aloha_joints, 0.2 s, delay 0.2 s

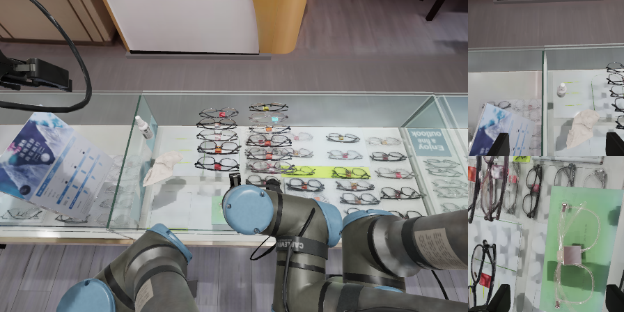R joints -9 -75 -145 -44 72 160, 258 0 81, 31 4 -95, -94 -16 -31, 88. L joints -45 -53 -110 -85 73 42, 368 347 415, 48 3 -88, 1 -100 -3, 88. Camera 70 -3 743, 45 2 -90, 2 -100 -1
[-0.780, -0.922, -1.927, -1.482, 1.273, 0.727, 1.00, -0.149, -1.303, -2.532, -0.763, 1.264, 2.801, 1.00]

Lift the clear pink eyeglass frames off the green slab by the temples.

[-1.025, -1.011, -1.858, -1.477, 1.521, 0.360, 0.53, -0.151, -1.353, -2.545, -0.704, 1.264, 2.798, 0.52]
